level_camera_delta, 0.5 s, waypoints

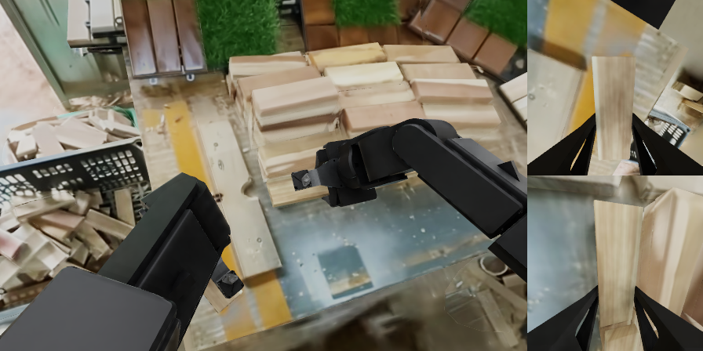R 177 558 274, -21 96 21, -26 -26 93, 49. L -35 568 129, 13 98 -16, -75 -1 -66, 47. Camera 583, 11 89 45, 99 -12 0

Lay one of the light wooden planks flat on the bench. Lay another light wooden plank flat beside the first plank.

R498495497499500500486 L501491499501500499487
